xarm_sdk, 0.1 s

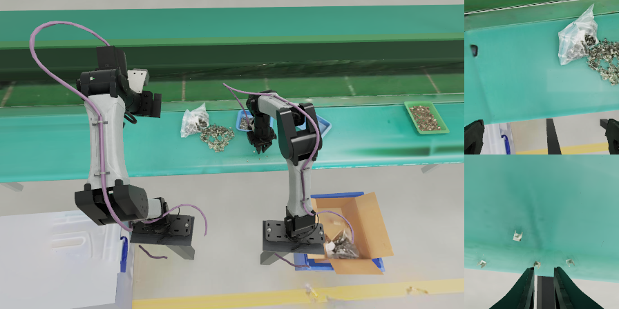R 314 -113 34, -24 -8 -97, 31 -95 0, 14. L 279 275 307, 48 1 -88, 0 -100 -2, 90. Camera -188 -9 894, 48 1 -87, 5 -100 2
right.set_servo_cartesian([313.7, -113.1, 34.1, 179.8, 15.0, 17.9])
right.set_gripper_position(133)
left.set_servo_cartesian([279.4, 275.3, 307.0, -178.9, -28.8, -0.5])
left.set_gripper_position(850)

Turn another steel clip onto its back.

right.set_servo_cartesian([328.9, -95.3, 44.9, 181.3, 8.9, 3.9])
right.set_gripper_position(143)
left.set_servo_cartesian([279.4, 275.3, 307.2, -178.9, -28.8, -0.5])
